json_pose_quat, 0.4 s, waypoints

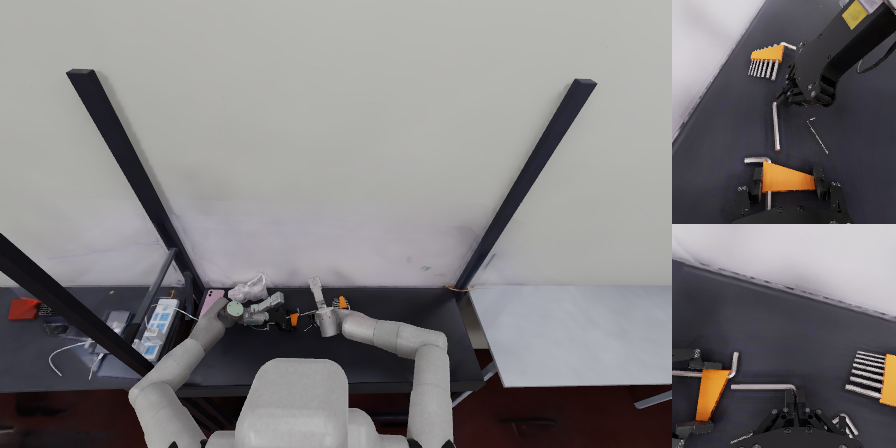R 517 11 31, 55 17 -82, 30 -95 1, 4. L 492 112 16, 21 -79 -57, -97 -26 0, 56. Camera -62 -34 1151, 70 -2 -72, 0 -100 3
{"right": {"position": [0.517, 0.011, 0.031], "rotation": [0.043, -0.941, -0.147, -0.301], "gripper": 0.004}, "left": {"position": [0.492, 0.112, 0.016], "rotation": [0.284, 0.703, -0.539, 0.366], "gripper": 0.056}}

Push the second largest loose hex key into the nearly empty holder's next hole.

{"right": {"position": [0.514, 0.017, 0.021], "rotation": [0.038, -0.946, -0.120, -0.299], "gripper": 0.000}, "left": {"gripper": 0.042}}
